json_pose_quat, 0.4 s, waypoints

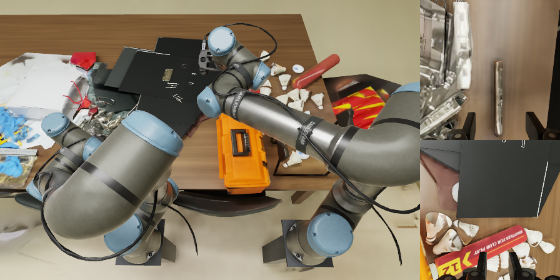R 582 -26 269, 46 -13 -88, 88 -4 47, 26. L 284 515 73, 0 1 -100, -100 -5 0, 55. Camera -108 41 993, 48 1 -88, 1 -100 -1
{"right": {"position": [0.582, -0.026, 0.269], "rotation": [0.211, 0.710, 0.659, 0.128], "gripper": 0.026}, "left": {"position": [0.284, 0.515, 0.073], "rotation": [0.003, -0.724, 0.690, 0.001], "gripper": 0.055}}

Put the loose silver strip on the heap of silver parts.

{"right": {"rotation": [0.212, 0.710, 0.659, 0.128]}, "left": {"position": [0.284, 0.512, 0.022], "rotation": [0.001, -0.724, 0.690, 0.001], "gripper": 0.056}}
